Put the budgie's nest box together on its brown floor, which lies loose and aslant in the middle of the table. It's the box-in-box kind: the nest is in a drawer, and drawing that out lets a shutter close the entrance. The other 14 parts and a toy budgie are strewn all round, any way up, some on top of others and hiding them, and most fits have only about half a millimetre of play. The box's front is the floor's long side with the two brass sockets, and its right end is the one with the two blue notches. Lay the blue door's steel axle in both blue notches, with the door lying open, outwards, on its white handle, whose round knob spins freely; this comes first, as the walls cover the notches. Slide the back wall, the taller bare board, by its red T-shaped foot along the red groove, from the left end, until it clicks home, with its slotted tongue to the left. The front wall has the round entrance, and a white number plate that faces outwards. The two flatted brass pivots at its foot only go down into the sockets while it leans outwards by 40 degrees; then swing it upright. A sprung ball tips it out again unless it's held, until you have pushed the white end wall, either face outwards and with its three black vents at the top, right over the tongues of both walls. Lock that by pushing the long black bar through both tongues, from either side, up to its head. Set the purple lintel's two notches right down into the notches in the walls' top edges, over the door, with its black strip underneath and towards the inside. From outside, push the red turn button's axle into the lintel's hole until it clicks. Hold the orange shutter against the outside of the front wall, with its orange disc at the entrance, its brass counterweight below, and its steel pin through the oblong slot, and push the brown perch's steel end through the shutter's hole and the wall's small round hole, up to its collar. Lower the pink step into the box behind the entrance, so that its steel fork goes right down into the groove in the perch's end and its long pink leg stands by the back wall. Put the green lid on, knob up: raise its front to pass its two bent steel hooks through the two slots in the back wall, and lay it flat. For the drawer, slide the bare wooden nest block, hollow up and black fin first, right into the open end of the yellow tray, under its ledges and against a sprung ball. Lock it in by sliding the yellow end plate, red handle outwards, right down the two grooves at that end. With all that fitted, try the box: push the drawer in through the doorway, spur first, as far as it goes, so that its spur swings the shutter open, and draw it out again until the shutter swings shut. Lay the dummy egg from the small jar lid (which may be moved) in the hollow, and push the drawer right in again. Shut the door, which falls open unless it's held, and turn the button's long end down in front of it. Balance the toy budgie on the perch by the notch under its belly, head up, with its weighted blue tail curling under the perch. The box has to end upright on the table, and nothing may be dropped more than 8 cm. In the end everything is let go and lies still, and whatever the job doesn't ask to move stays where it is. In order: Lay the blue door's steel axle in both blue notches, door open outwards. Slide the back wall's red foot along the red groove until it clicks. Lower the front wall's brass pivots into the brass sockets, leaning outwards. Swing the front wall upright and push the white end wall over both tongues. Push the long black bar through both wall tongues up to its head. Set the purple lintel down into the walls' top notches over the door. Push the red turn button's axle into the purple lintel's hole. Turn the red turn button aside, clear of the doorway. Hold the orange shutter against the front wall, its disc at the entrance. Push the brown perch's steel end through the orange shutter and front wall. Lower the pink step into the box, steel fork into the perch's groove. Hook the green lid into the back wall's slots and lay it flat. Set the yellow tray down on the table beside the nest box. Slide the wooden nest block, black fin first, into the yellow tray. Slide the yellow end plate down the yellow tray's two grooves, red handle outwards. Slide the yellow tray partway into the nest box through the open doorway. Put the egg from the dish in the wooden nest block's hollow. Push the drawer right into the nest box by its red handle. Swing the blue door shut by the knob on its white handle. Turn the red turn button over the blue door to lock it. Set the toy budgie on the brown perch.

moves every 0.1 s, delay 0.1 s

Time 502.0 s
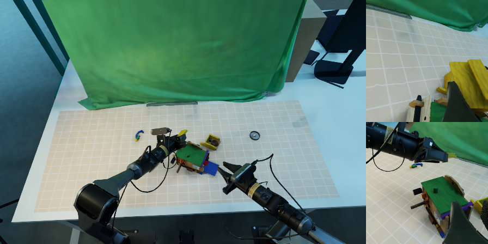C556 R534703333434527570573503568026 L497717374551544574581446476033

R481510488501490504500 L523487467495502482490
R484512491500492503500 L519488471495501484490
R487512496499494502500 L518487469495502484490
R490512500498496501500 L518487466494502483490
